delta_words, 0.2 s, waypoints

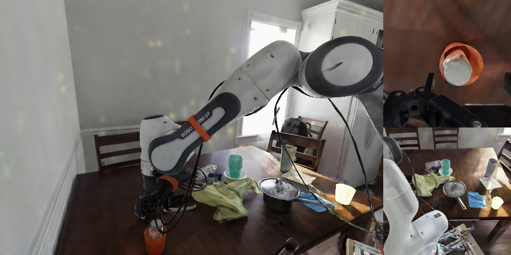R -110 443 551, 1 100 0, -60 0 -80, 88. Camera 592, 1 23 97, 100 -2 0

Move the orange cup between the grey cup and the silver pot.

R left 6 down 33 away 5 tipaway 0 close 1
